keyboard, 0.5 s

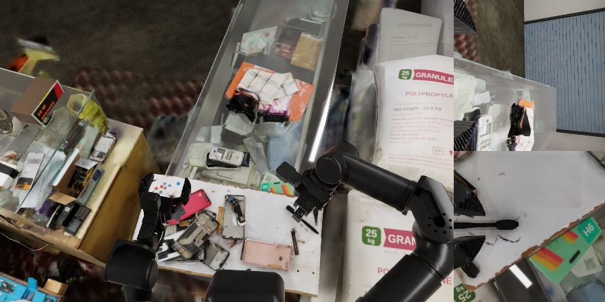R 233 1099 362, -1 100 0, 71 0 71, 26. L -200 995 465, 15 25 96, 99 2 -16, 105. Camera 1134, -1 87 48, 100 2 0

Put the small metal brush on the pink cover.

R> d14 f13 s15 q1 x1
